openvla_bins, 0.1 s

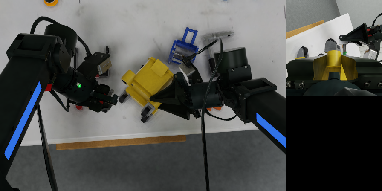R 32 16 653, -92 13 36, -38 -53 -76, 28. L -92 23 668, 45 38 81, -81 -21 54, 20. Camera 759, 0 -24 -97

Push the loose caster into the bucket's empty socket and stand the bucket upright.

128 128 128 128 128 128 1 131 125 127 134 135 140 0
